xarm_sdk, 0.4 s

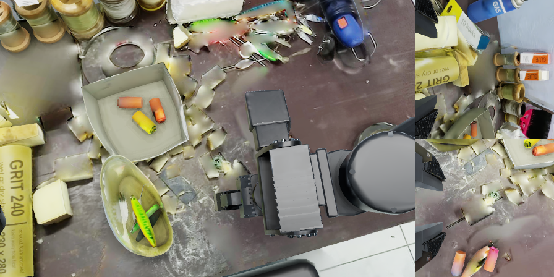R 256 -97 103, 14 6 -99, -14 -99 -8, 49. L 374 331 144, 79 -22 -57, -26 -96 0, 82. Camera 167 -3 767, 30 -8 -95, -26 -97 0
right.set_servo_cartesian([255.6, -96.9, 102.7, -175.4, -7.6, -8.6])
right.set_gripper_position(507)
left.set_servo_cartesian([373.6, 330.7, 143.7, 179.9, -55.4, -15.2])
left.set_gripper_position(850)

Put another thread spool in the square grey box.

right.set_servo_cartesian([242.4, -154.7, 90.2, -177.7, -2.4, -18.6])
right.set_gripper_position(636)
